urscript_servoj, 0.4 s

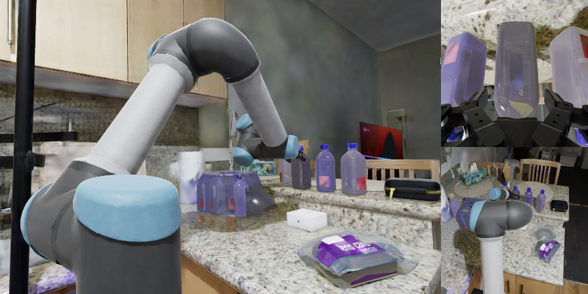R joints -163 -54 91 -180 -118 -161, 755 259 237, 82 -23 -53, 27 96 0, 76. Camera -87 -286 271, 62 78 3, 78 -62 -3
servoj([-2.8362, -0.9485, 1.5855, -3.1403, -2.0510, -2.8136])
rq_move(26)

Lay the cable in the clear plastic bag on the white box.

servoj([-2.8173, -0.9967, 1.6276, -3.1267, -2.0673, -2.8015])
